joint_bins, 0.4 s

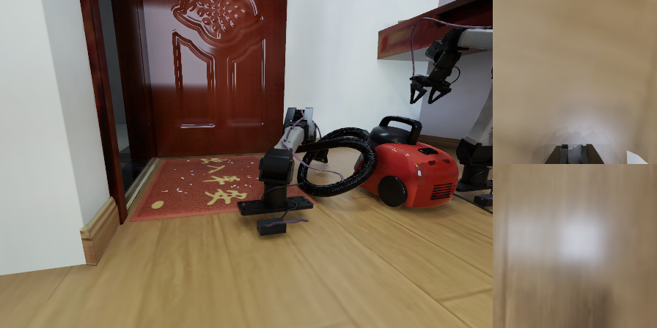R joints -12 74 91 -80 -6 -12, 271 -390 319, 47 1 -89, 2 -100 0, 90. L joints -35 165 143 -24 27 24, 511 -107 22, 24 -73 -64, -95 -33 2, 5. Camera -569 560 306, 95 -22 -24, -23 -97 0

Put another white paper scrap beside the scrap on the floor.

128 128 128 128 128 128 255 128 128 128 128 128 128 10
